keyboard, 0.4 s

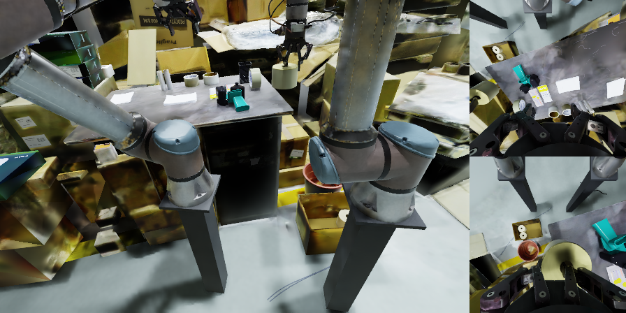R 220 242 934, 0 100 0, -99 0 15, 43. L -184 79 885, 8 89 46, -98 0 17, 88. Camera 1159, -5 58 81, 100 8 0

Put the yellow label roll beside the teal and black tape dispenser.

R> a52 f42 w39 x40
